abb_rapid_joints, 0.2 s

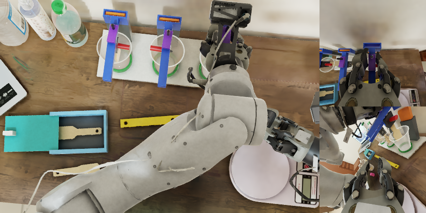R joints -95 -33 79 -101 7 -41 34, 358 -182 188, 37 91 -15, 61 -37 -70, 24. L joints 52 -111 -44 -76 107 49 -66, 526 -95 227, 82 4 -57, 4 -100 -1, 19. Camera 227 -1 1007, 16 2 -99, 14 -99 0
T_ROB_R: MoveAbsJ [-94.8,-32.8,78.9,-100.9,7.3,-40.6,33.8], vmax, fine, tool0;
T_ROB_R: g_MoveTo 23.9;
T_ROB_L: MoveAbsJ [51.8,-111.3,-44.5,-76.1,106.6,48.6,-66.3], vmax, fine, tool0;
T_ROB_L: g_MoveTo 19.5;

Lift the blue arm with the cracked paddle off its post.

T_ROB_R: g_MoveTo 24.2;
T_ROB_L: MoveAbsJ [52.1,-111.3,-44.5,-75.6,106.0,48.7,-65.2], vmax, fine, tool0;
T_ROB_L: g_MoveTo 0.0;
